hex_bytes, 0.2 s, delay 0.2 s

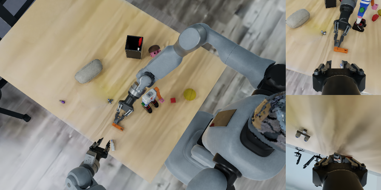R -161 1339 164, -53 48 -70, 84 27 -46, 20. L -206 1268 56, 20 79 58, 94 1 -33, 35. Camera 1356, -1 97 22, 100 1 0

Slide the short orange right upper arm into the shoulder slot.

7FD7FF802800800800FFF800800800800800800A78
